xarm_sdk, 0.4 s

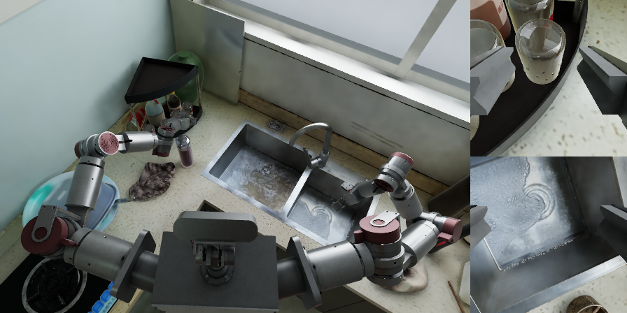R 318 -472 123, 30 0 -95, 63 -75 20, 83. L 743 221 78, 75 -6 -66, -7 -100 1, 53. Camera -192 -30 1200, 54 0 -84, 4 -100 2
right.set_servo_cartesian([317.8, -471.8, 123.5, 168.4, -13.0, 42.3])
right.set_gripper_position(850)
left.set_servo_cartesian([742.5, 220.7, 78.1, 179.4, -48.5, -3.5])
left.set_gripper_position(542)

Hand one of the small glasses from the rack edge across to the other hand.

right.set_servo_cartesian([319.8, -473.8, 125.5, 168.4, -13.1, 42.3])
left.set_servo_cartesian([756.9, 218.7, 70.0, 179.5, -48.3, -3.8])
left.set_gripper_position(536)
